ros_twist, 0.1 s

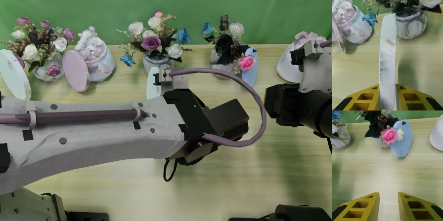R 240 -208 192, 70 15 -70, 10 -99 -11, 19. L 252 31 124, 74 34 -57, 22 -94 -28, 12. Camera -5 -4 575, 47 3 -88, 3 -100 -1

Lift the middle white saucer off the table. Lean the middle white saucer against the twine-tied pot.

right_twist: {linear: {x: -0.015, y: -0.076, z: 0.072}, angular: {x: -0.12, y: -0.18, z: -0.04}}
right_gripper: {position: 0.020}
left_twist: {linear: {x: 0.077, y: 0.099, z: -0.049}, angular: {x: 0.57, y: -0.13, z: 0.20}}
left_gripper: {position: 0.000}
